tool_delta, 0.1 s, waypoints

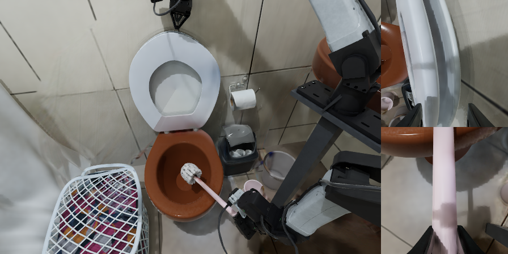R 135 723 255, -36 84 40, 75 0 67, 20. L -56 239 737, -27 93 26, 1 -26 96, 39. Camera 1122, -3 72 69, 100 4 0

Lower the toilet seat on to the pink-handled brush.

R500500500500500500480 L504492508499501501501
